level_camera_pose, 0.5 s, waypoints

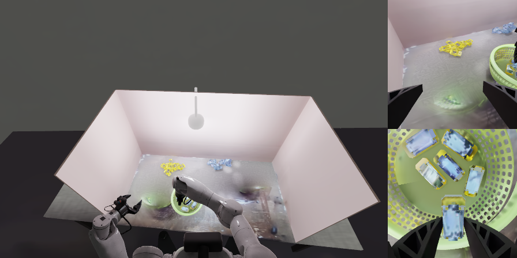R -131 1220 473, -12 99 2, -5 1 -100, 27. L -395 1093 421, 32 56 76, 92 3 -40, 90. Camera 1322, -2 73 68, 100 2 0
R467805368488599502495501400027 L401773355532556576592503460090

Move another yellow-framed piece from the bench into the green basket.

R465805368487599502492501400014
